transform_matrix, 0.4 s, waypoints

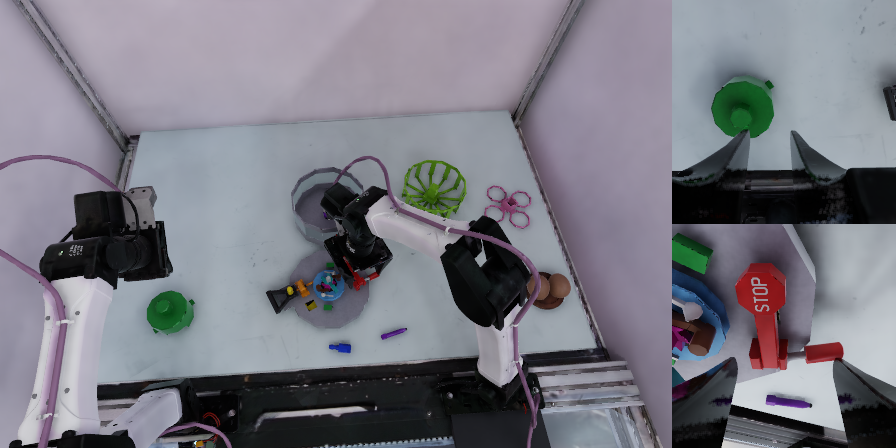R 266 -69 48, 2 7 -100, 41 -91 -6, 67. L 249 329 204, 50 0 -86, 1 -100 1, 27. Camera -91 5 923, 49 -2 -87, -7 -100 -1
right matrix: 0.911 0.411 0.021 0.266 0.409 -0.910 0.074 -0.069 0.050 -0.058 -0.997 0.048; gripper: 0.067
left matrix: 0.864 0.013 0.503 0.249 0.014 -1.000 0.001 0.329 0.503 0.006 -0.865 0.204; gripper: 0.027

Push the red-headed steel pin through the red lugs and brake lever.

right matrix: 0.907 0.420 0.019 0.268 0.417 -0.905 0.083 -0.074 0.052 -0.067 -0.996 0.074; gripper: 0.082
left matrix: 0.864 0.011 0.503 0.249 0.012 -1.000 0.002 0.329 0.503 0.004 -0.864 0.204; gripper: 0.028
